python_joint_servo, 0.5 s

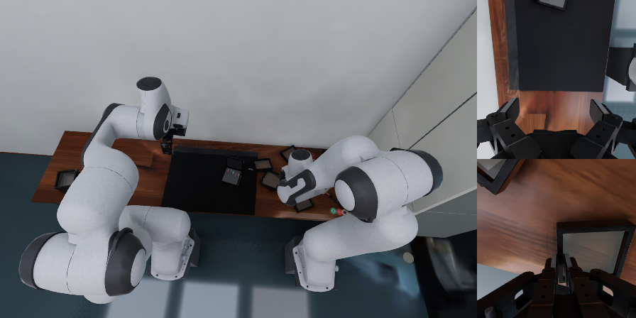R joints 19 -5 2 -174 -4 154 -45, 214 -230 38, -23 -12 -97, 43 -90 1, 8. L joints 0 -41 -1 -154 1 113 44, 330 309 311, 1 2 -100, -100 0 -1, 85. Camera -178 17 1156, 47 3 -88, 7 -100 1
right.servo_j([0.327, -0.082, 0.043, -3.035, -0.066, 2.691, -0.789])
right.gripper.move(0.008)
left.servo_j([-0.003, -0.719, -0.011, -2.690, 0.014, 1.978, 0.770])
left.gripper.move(0.085)

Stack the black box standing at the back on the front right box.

right.servo_j([0.337, -0.194, 0.041, -3.028, -0.039, 2.575, -0.803])
right.gripper.move(0.022)
